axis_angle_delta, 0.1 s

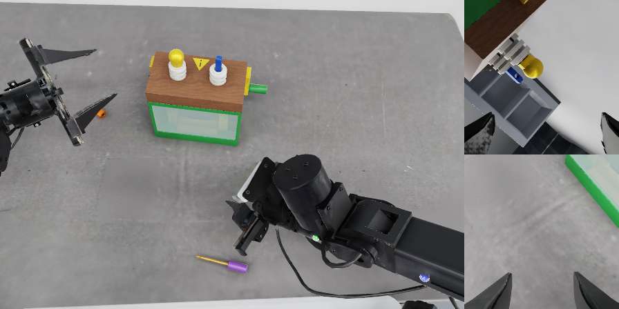R 228 -49 122, 48 55 -68, 78 -62 5, 39. L 399 170 214, 50 -87 -3, 64 35 69, 70. Camera 1 4 704, 46 -7 -89, -4 -100 5

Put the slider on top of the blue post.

right position: -5.9 -2.4 -3.1; rotation: -0.19 0.24 0.95 13.1; gripper: 3.9
left position: 0.0 0.0 0.0; rotation: -0.92 -0.09 -0.37 0.1; gripper: 7.0
